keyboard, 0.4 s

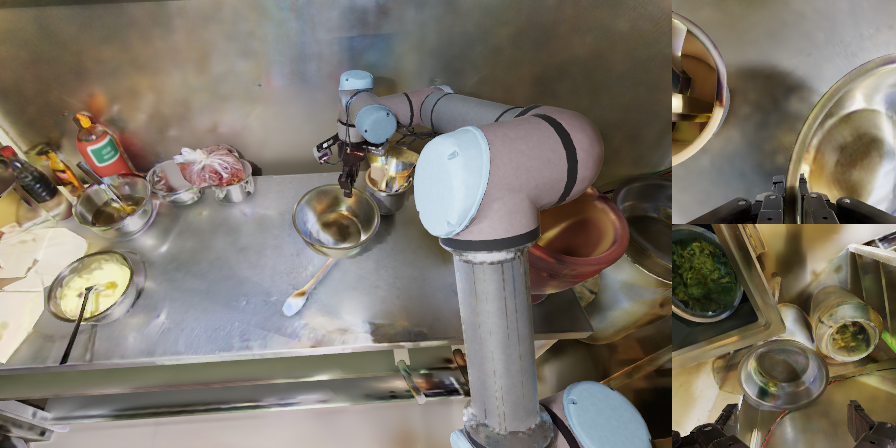R 988 379 292, 18 87 47, -95 3 31, 87. L 24 738 711, -6 98 -17, -34 -17 -92, 13. Camera 866, -1 78 63, 100 2 0

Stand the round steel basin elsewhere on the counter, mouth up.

L> a120 f21 s16 q3 x12
